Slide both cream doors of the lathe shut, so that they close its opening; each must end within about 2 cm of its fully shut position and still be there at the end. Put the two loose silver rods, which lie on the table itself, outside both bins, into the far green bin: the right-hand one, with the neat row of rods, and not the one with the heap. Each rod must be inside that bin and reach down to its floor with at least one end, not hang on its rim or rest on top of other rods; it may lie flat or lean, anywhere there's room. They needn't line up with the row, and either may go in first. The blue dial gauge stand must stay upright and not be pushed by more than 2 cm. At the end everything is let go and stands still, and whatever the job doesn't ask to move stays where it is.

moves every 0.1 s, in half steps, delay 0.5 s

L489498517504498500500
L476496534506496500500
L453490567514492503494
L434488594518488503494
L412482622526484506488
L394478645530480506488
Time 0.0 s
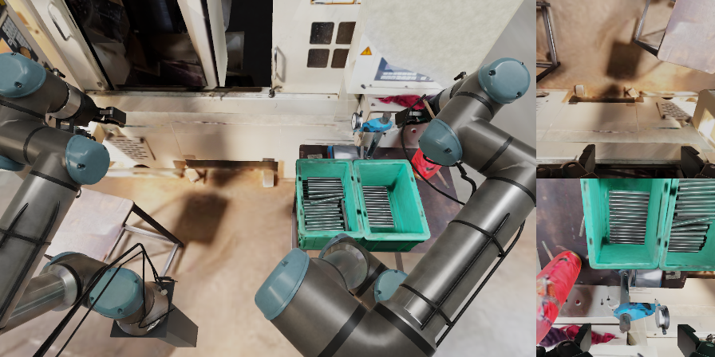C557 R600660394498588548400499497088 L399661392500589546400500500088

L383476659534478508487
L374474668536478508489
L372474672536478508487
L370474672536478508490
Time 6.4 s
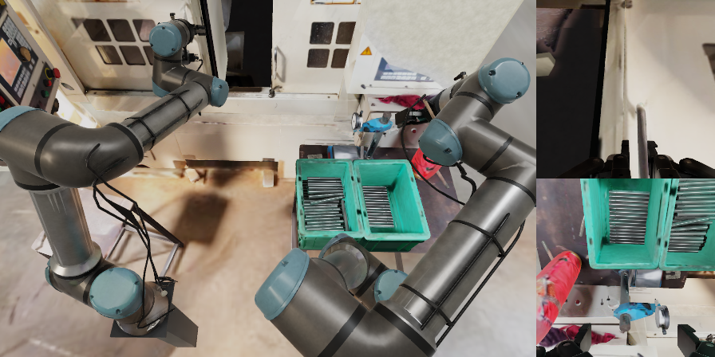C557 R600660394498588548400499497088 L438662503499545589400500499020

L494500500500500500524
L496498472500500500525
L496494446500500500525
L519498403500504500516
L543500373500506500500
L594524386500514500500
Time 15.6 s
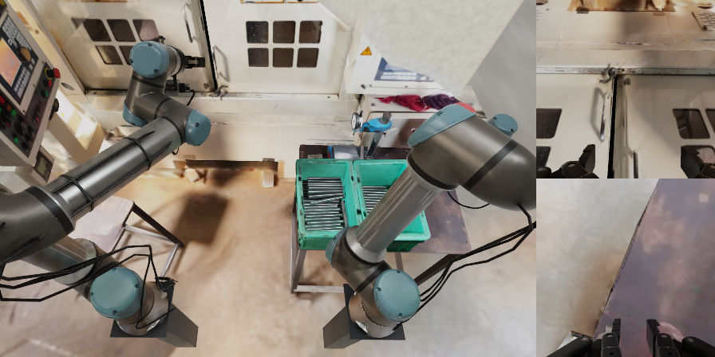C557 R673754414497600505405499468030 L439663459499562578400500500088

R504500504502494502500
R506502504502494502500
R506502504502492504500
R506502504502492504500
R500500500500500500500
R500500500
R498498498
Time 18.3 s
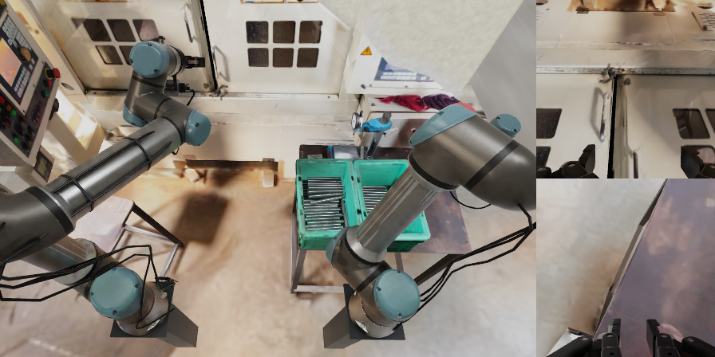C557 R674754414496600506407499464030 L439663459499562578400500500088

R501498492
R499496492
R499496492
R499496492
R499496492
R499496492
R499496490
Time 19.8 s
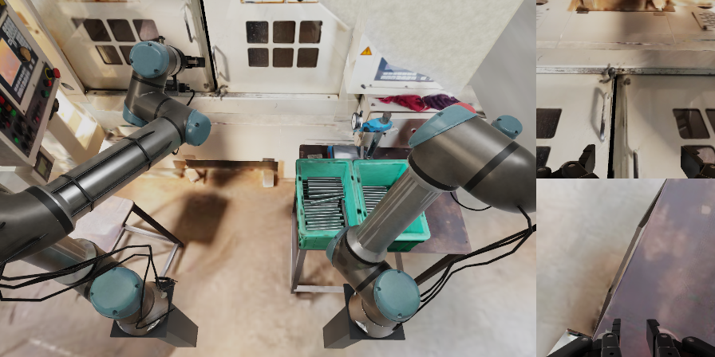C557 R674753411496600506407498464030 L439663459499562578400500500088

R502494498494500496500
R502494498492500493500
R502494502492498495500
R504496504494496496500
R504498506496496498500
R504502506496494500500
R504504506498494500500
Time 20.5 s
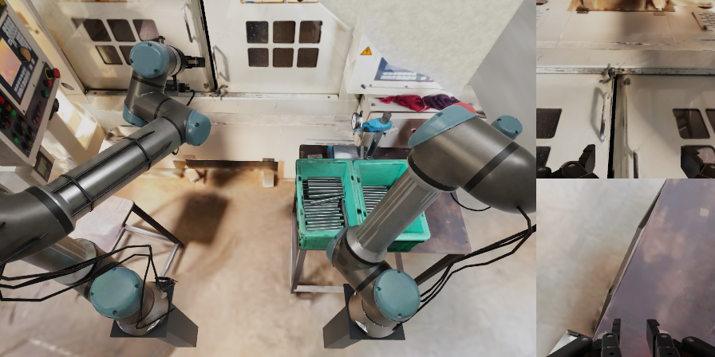C557 R674753411497600505407499464030 L439663459499562578400500500088

R504504506498494500500
R504504506
R503504508498494502500
R503504508498494502500
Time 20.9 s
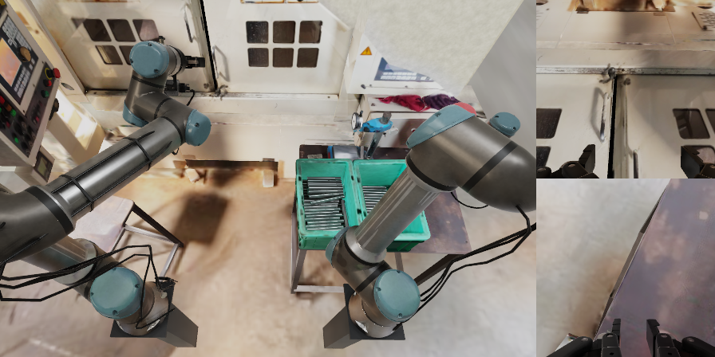C557 R674752411499600502407500463030 L439663459499562578400500500088

R504502506
R502502506
R502504506500496502500
R501504508
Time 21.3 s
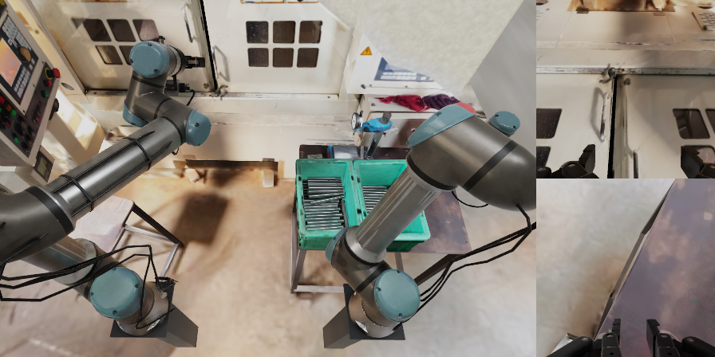C557 R675752412499600502408500461030 L439663459499562578400500500088

R501504508500494502500
R501504508
R501504508500494502500
R501504510
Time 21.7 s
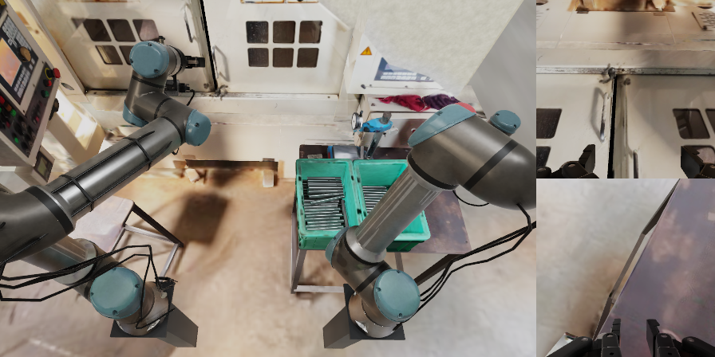C557 R675752412498600501409499459030 L439663459499562578400500500088

R501504510500494502500
R501504510
R499504510500494502500
R499504508500494502500
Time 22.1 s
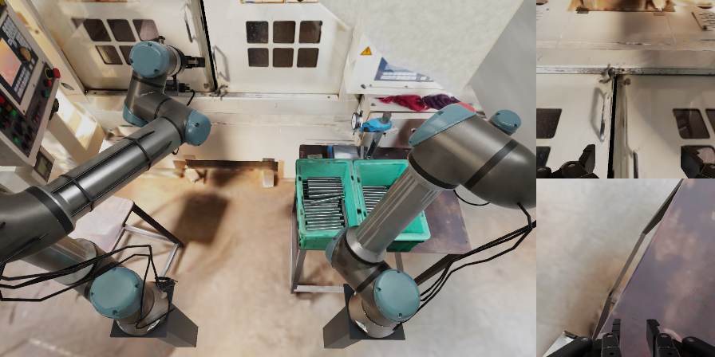C557 R676753413498600501409498458030 L439663459499562578400500500088

R499504508500494502500
R501504508500494504500
R501506510500494504500
R501506510
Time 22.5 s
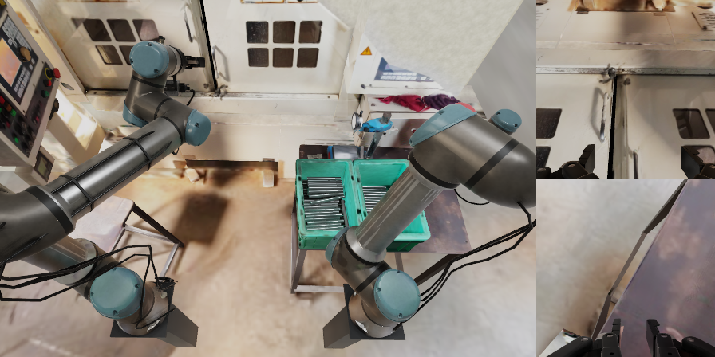C557 R676753414497600501410498456030 L439663459499562578400500500088

R501506510
R501504508502496502500
R501504508
R501504508502494502500
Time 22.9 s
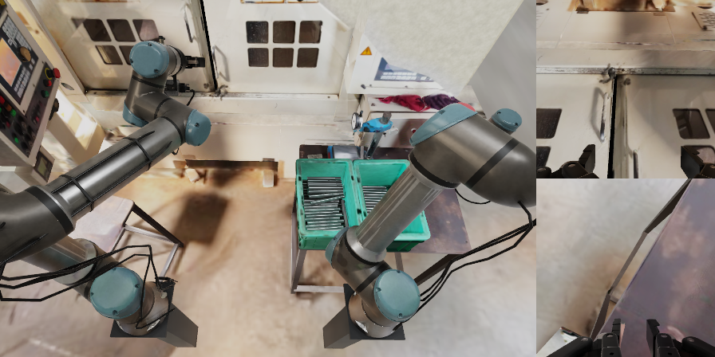C557 R676753415496600501411497454030 L439663459499562578400500500088

R501504508
R501504508500494502500
R501504508
R501504508500496504500
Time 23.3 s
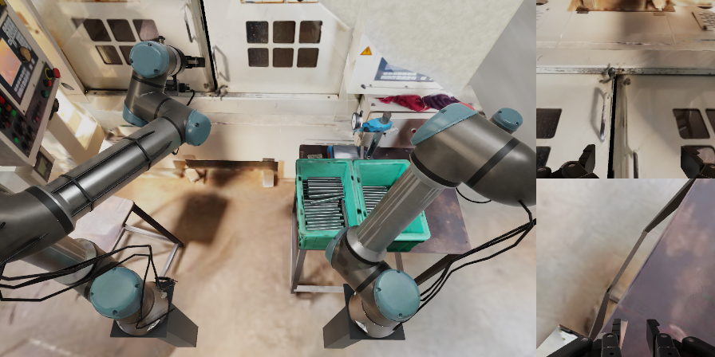C557 R677754416495600502412496452030 L439663459499562578400500500088

R499504510502496504500
R499504510502494504500
R499504510502494502500
R501504508502494502500
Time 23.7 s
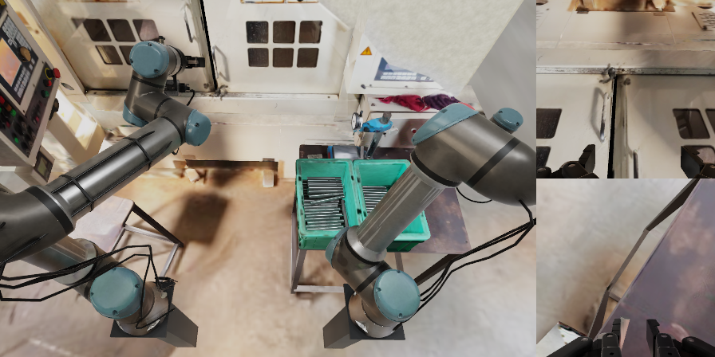C557 R677754417494600502413496450030 L439663459499562578400500500088

R501504508
R501504508502496502500
R501504508500496504500
R501504510500496504500
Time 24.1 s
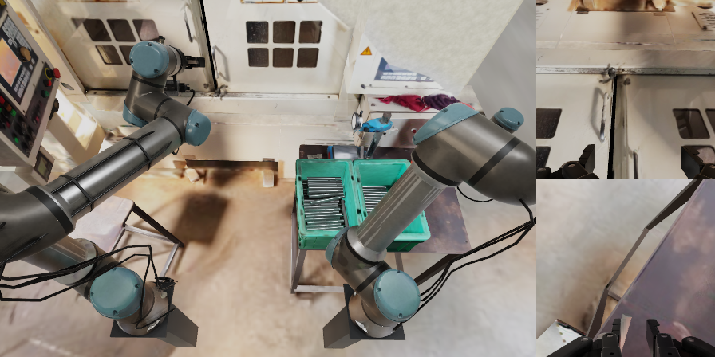C557 R677754418493600502414495449030 L439663459499562578400500500088

R501504510500494504500
R501504510502494504500
R499504510502494502500
R499504508
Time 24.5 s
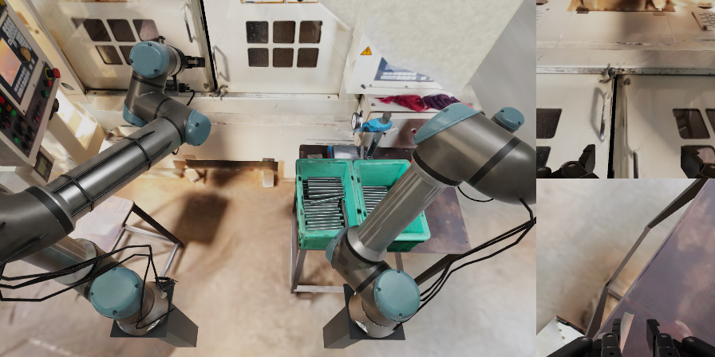C557 R677754419492600503415495447030 L439663459499562578400500500088

R499504508
R501504508502496502500
R501502508
R501502510
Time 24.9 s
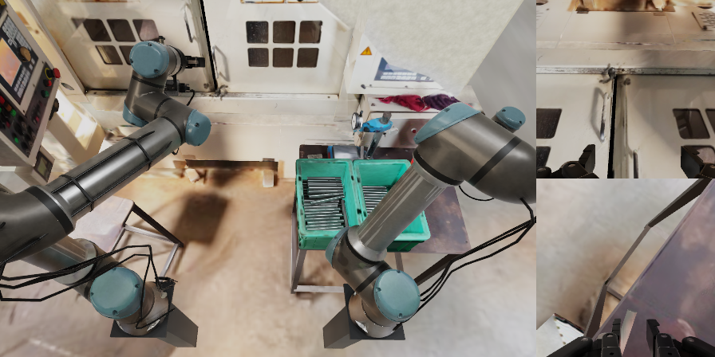C557 R677754420491600503416494445030 L439663459499562578400500500088

R499504508502496504500
R499504508
R499504508
R499504508502496504500
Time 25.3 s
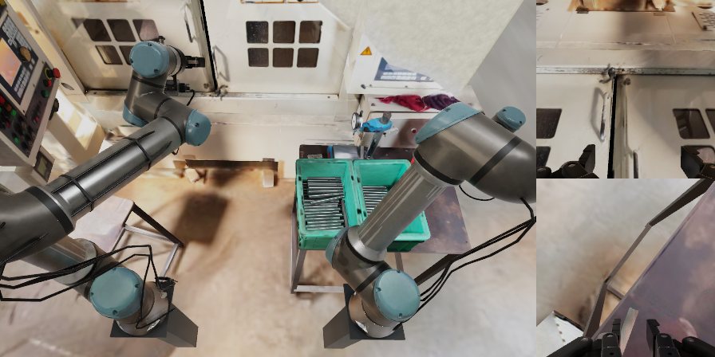C557 R677755421490599504417494444030 L439663459499562578400500500088

R501504508
R500504506
R500502504
hold
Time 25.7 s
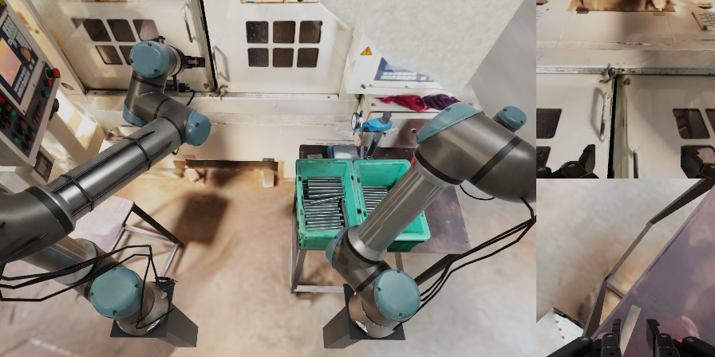C557 R678755422489599504418494443030 L439663459499562578400500500088

hold
hold
hold
hold
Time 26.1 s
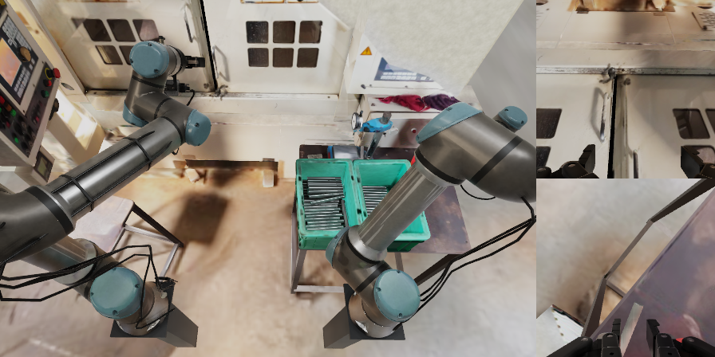C557 R678755423488599505419493442030 L439663459499562578400500500088

R500508502
R500514500
R500518500
R500518500
R498520500
R498518500
R498516500
R498516500
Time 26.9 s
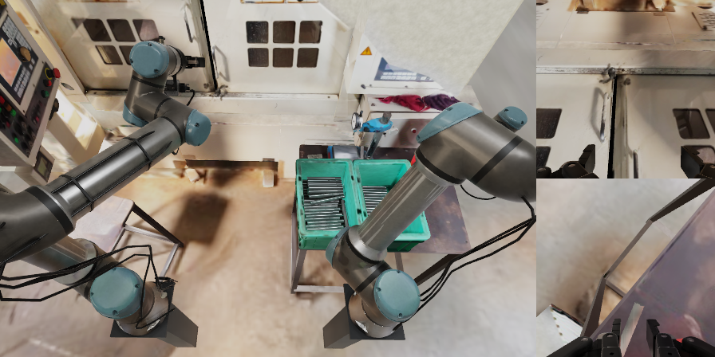C557 R678756423487599505419493441030 L439663459499562578400500500088

R498514500
R498512500500502500500
R498512500
R498510500
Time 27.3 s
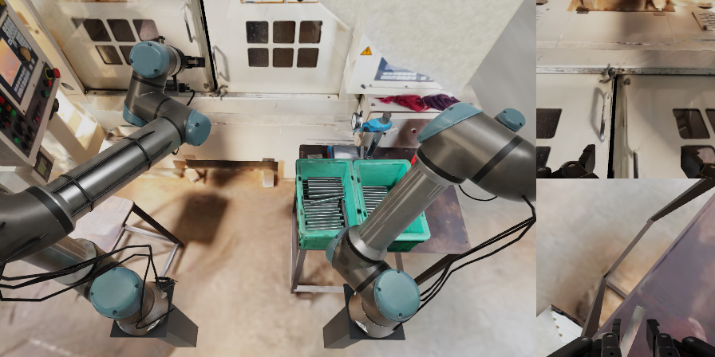C557 R678758423488599505419493441030 L439663459499562578400500500088

R498510500
R500500500
hold
R500498500
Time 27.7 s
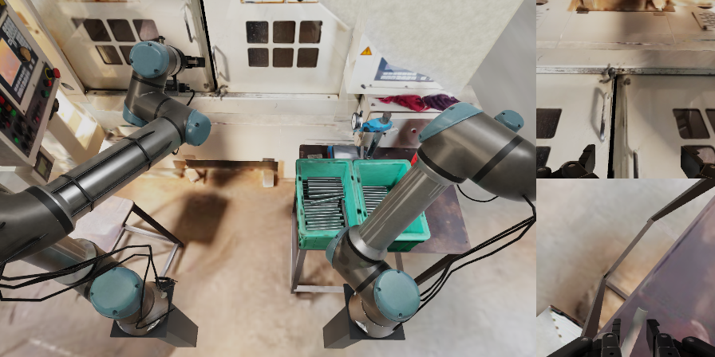C557 R678759423488599505419493442030 L439663459499562578400500500088

hold
R496498498500500500471
R494498496498502500471
R494498496500502500471
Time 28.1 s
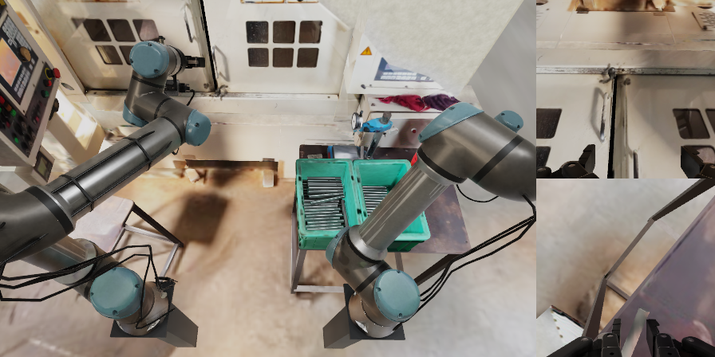C557 R678760423488599505419493442030 L439663459499562578400500500088

R496498496
R496498498500500500486
R498498498500500500490
R498498500500500500490
R498498500500500500490
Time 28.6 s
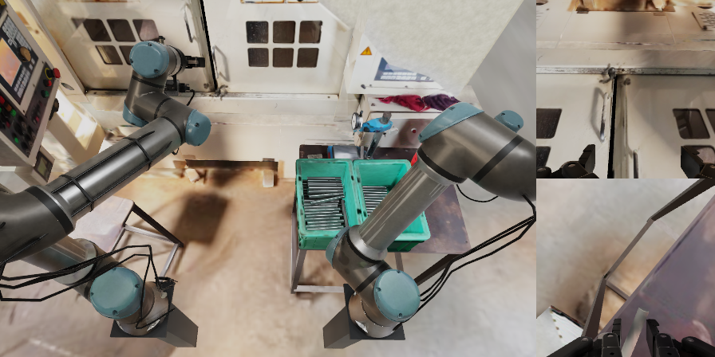C557 R678760423488599505419493442022 L439663459499562578400500500088

R498494500
R498490498
R498484498
R500476498
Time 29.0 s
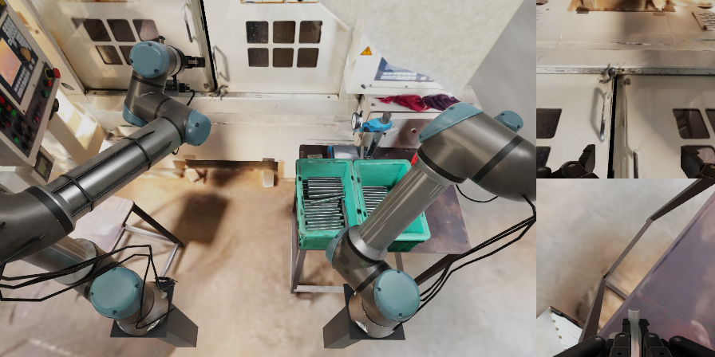C557 R677760423487599505419492443011 L439663459499562578400500500088

R502470500
R504468500500500498490
R504474500
R502480500
R502486498
R502490500
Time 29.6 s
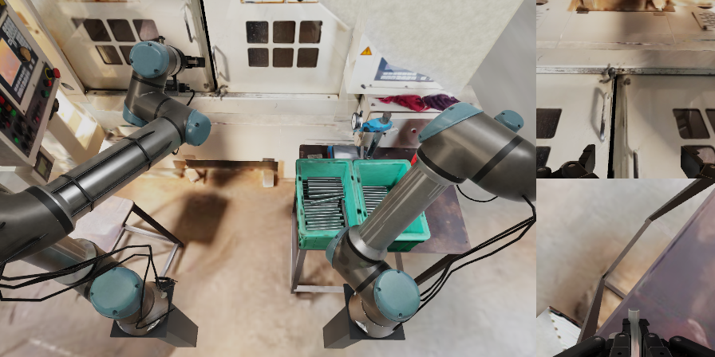C557 R677759422487599505419492443011 L439663459499562578400500500088

R502494500
R502494500
R500494500
R500496500
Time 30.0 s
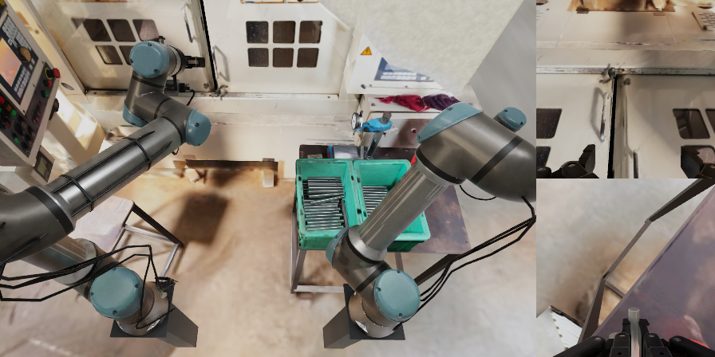C557 R677756422487599504419492442011 L439663459499562578400500500088

R500496500
R500496500
R500496500
R500496500
R500496500
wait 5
R509494481490514495490
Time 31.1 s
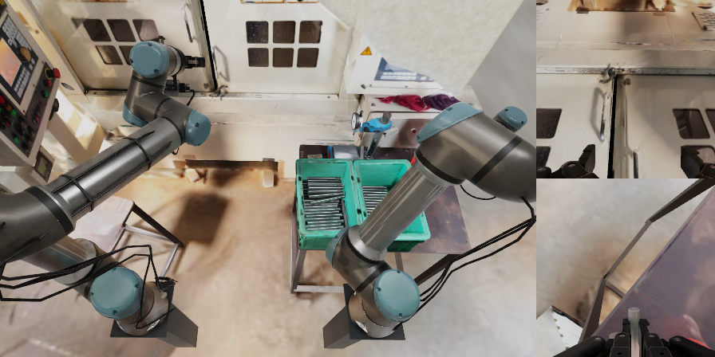C557 R677755422488599505418493443011 L439663459499562578400500500088

R519488461481528491490
R517472433473550486490
R512458411467568482490
R485440395469582480490
R460426385473592478490
R436416379477598478490
R422408376482602477490
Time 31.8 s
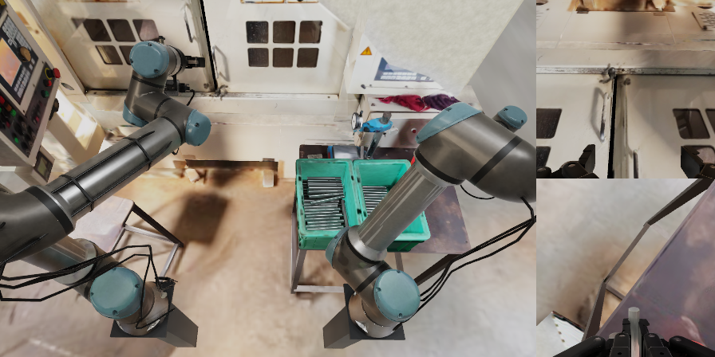C557 R678754420490599502416492447011 L439663459499562578400500500088

R410406378486604477490
R402404377486604477490
R387406386491604479490
R375406393493602482490
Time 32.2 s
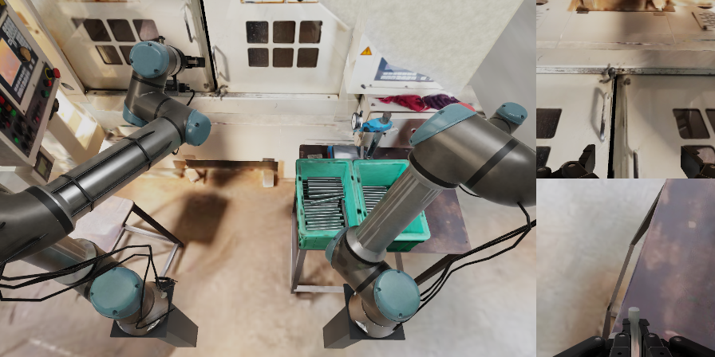C557 R676746407497599490402496482011 L439663459499562578400500500088

R358412410501600488490
R341416423506598494490
R323422442506594494490
R311426455504590496490
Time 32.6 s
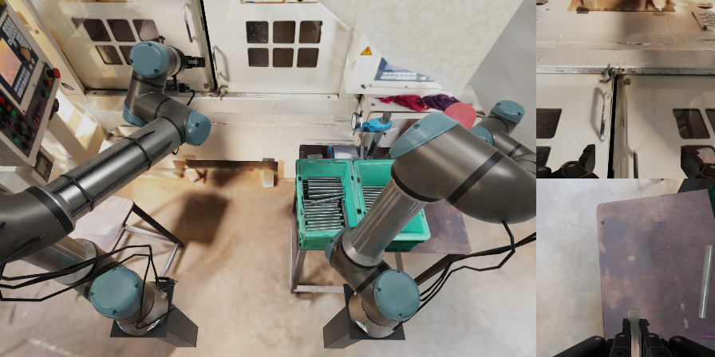C557 R666735392501599484403505525011 L439663459499562578400500500088

R302430467499586492490
R298432470491584489490
R295434474487584487490
R295434474483584487490
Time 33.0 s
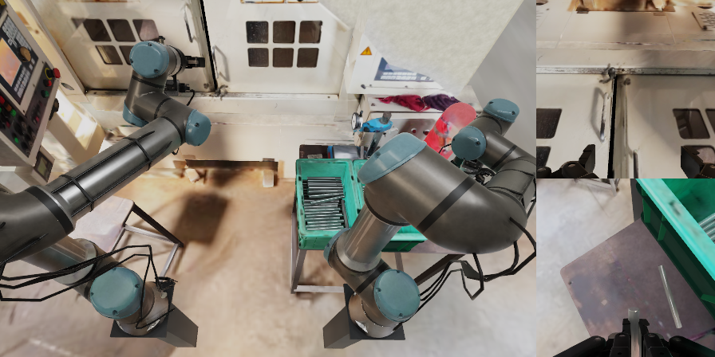C557 R651725383500599484420510559011 L439663459499562578400500500088

R298454470481582485490
R302470467481582485490
R346526460485564487490
R393576455489548491490
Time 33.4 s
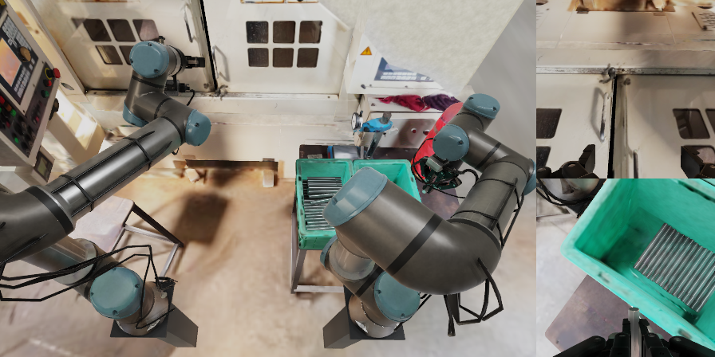C557 R627716379497599485447512584011 L439663459499562578400500500088

R439620452492528493490
R473646454496516498490
R493660455498508498490
R503666454
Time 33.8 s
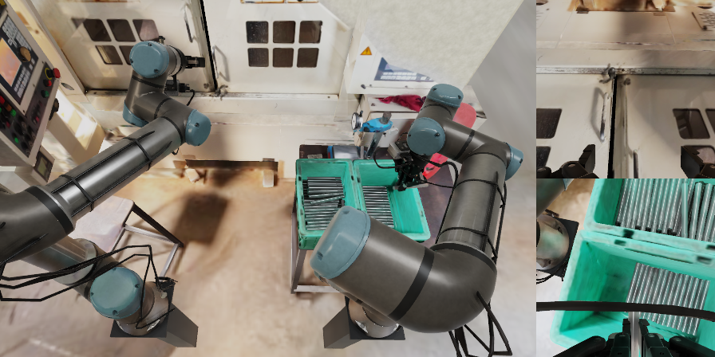C557 R600710375497597478483522596011 L439663459499562578400500500088

R507658456
R509650458
R506622466
R506598472
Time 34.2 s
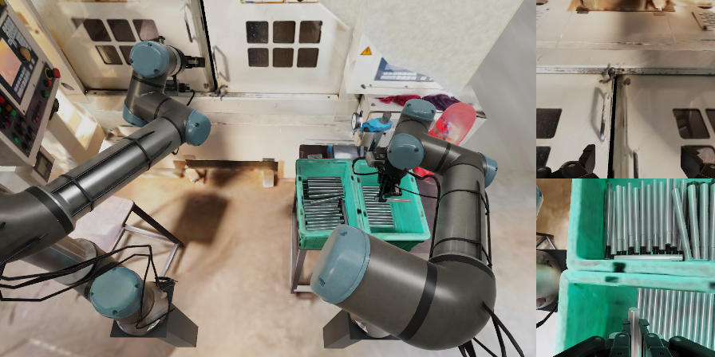C557 R593722370496597475494524597011 L439663459499562578400500500088

R505576478
R503562482
R503542488
R503528492
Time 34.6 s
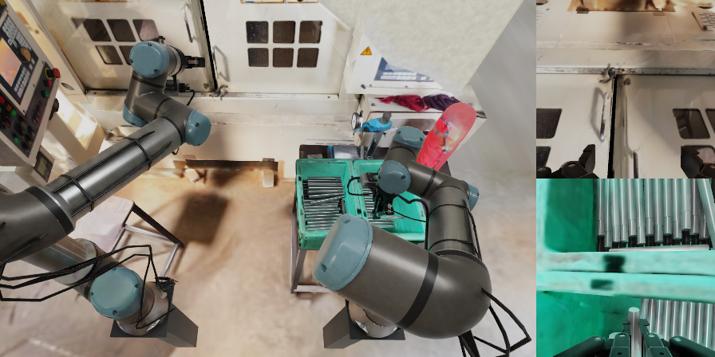C557 R594741365496597475496525597011 L439663459499562578400500500088

R500516494
R500508496
R500504498
hold
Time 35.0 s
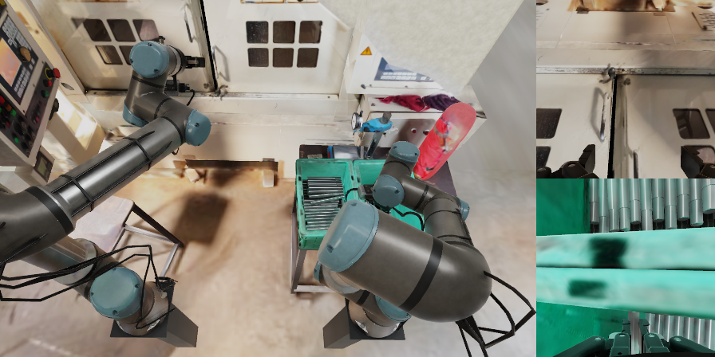C557 R594751362497597475496525597011 L439663459499562578400500500088

hold
hold
R500502500500500502514
R500504500500500502513
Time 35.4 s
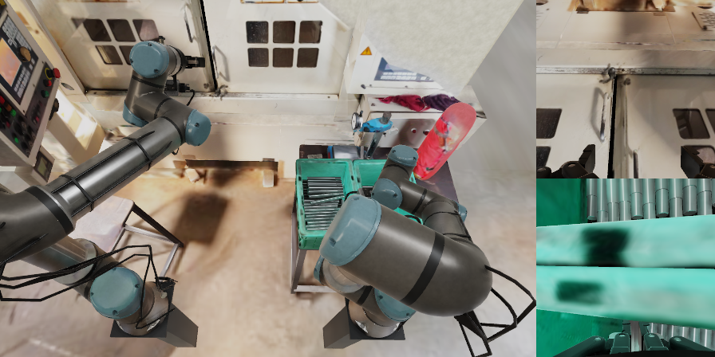C557 R595754362497597475496525597011 L439663459499562578400500500088

R500500500500500502513
R500496500500500500513
R504472506
R507446513
R512402527
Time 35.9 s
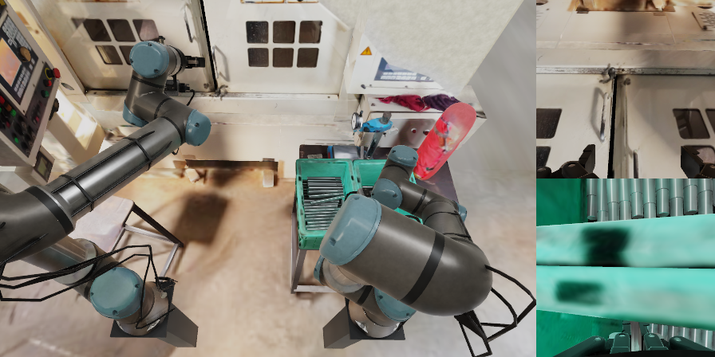C557 R595754362496597475496525597011 L439663459499562578400500500088

R516366535
R521332544
R525308550500498502500
R552310558505482508500
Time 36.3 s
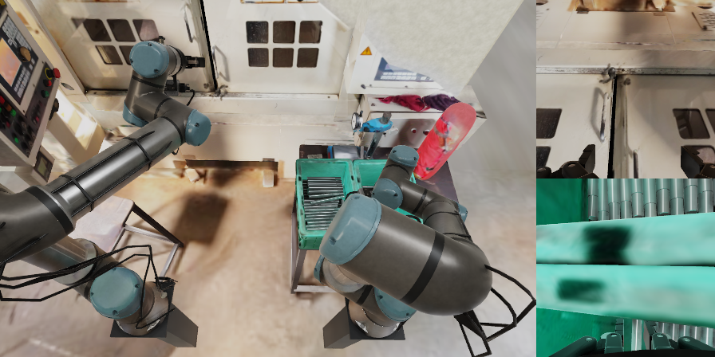C557 R595753362496597475496525597024 L439663459499562578400500500088

R580318564509466517500
R618362564516442529507
R646402562520424537507
R668442559523410546512
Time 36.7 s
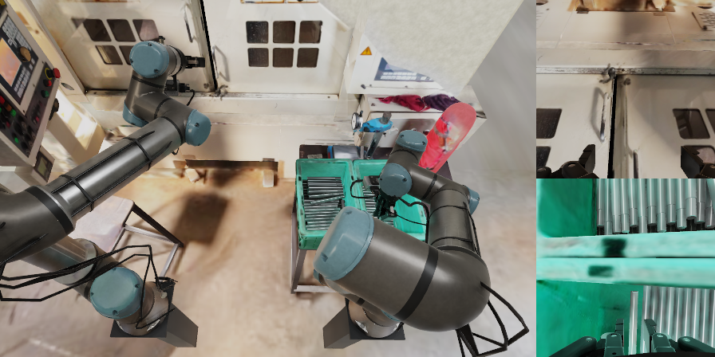C557 R597736366496597475496525597024 L439663459499562578400500500088

R681470556527402550511
R683508556521400548510
R681540556515400543509
R645590550512418535506
